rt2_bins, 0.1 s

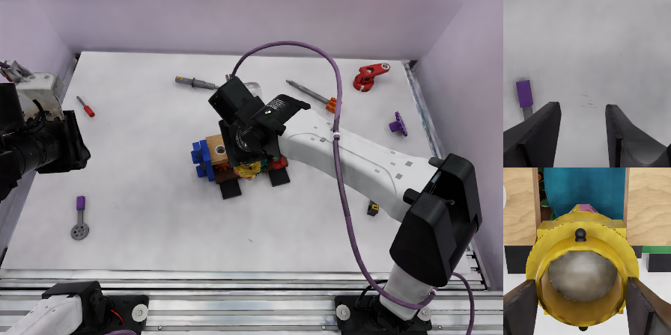R 326 -6 125, 47 13 -87, 28 -96 1, 50. L 277 325 216, 70 6 -71, 9 -100 0, 28. Camera -2 3 704, 46 -3 -89, 0 -100 3

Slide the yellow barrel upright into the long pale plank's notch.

0 134 129 128 128 128 128 231 128 128 128 128 128 128 173
